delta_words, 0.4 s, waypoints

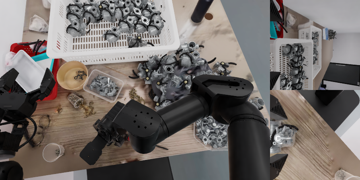R -111 674 0, -19 96 -19, -81 -4 58, 80. L -341 477 226, 0 27 96, 100 -1 1, 108. Camera 728, 0 96 29, 100 0 0

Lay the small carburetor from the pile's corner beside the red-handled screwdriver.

R right 13 up 72 away 16 tipaway 0 open 1
